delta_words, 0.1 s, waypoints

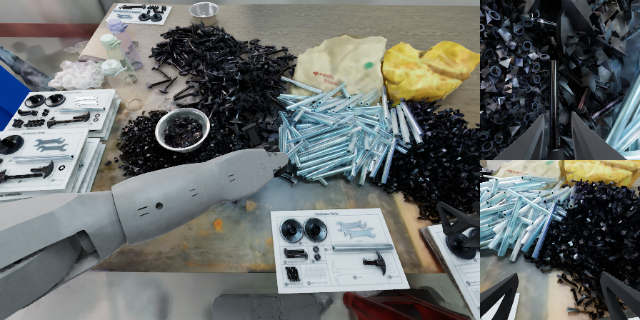R 569 483 125, 0 39 92, 100 1 -1, 89. L 68 577 331, -4 83 56, 90 -21 38, 29. Camera 640, 1 88 47, 100 -1 0

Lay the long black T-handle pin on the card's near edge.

R right 0 tipaway 0 L left 1 down 7 near 2 tipnear 1 open 1
